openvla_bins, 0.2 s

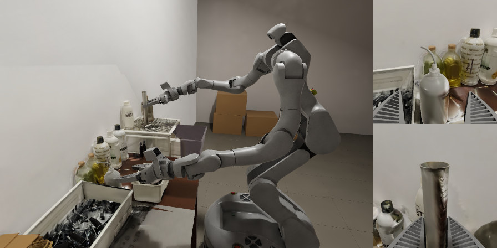R -279 -124 1535, -92 38 -4, -18 -34 92, 33. L -262 219 1014, -86 19 48, 41 -31 86, 99. Camera 708, 0 -94 -34

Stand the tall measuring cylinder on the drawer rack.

128 128 128 128 128 128 64 128 129 128 128 128 128 211
